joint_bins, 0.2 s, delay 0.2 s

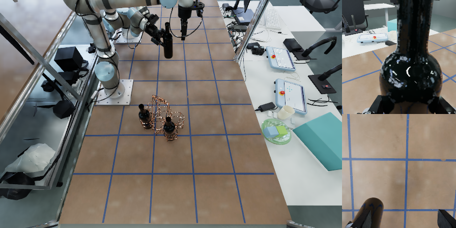R joints 94 -87 84 -86 -92 4, 503 -204 357, -3 -3 -100, 2 -100 2, 88. L joints -135 -107 -127 28 103 -7, 404 -122 254, 79 -45 -43, -50 -87 0, 68. Camera 441 -1060 896, -1 49 -87, 100 0 -1

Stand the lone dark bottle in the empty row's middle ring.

138 133 112 152 129 124 254 128 128 128 128 128 128 80
